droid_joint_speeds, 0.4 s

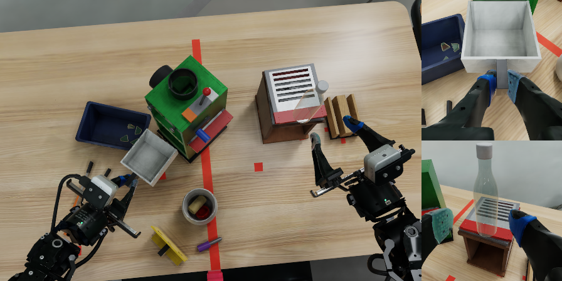R joints -26 34 8 98 28 22 13, 310 -216 231, 93 35 -8, 35 -94 1, 56. L joints -1 -49 45 79 -34 -13 -13, 281 144 84, 66 -57 -49, -66 -75 -1, 10. Camera 149 0 813, 26 -3 -96, -10 -99 0

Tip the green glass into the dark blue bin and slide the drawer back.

[0.00, 0.00, 0.00, 0.00, 0.00, 0.00, 0.00, 0.40, 0.00, 0.00, 0.00, 0.00, 0.00, 0.00, 0.00, 1.00]
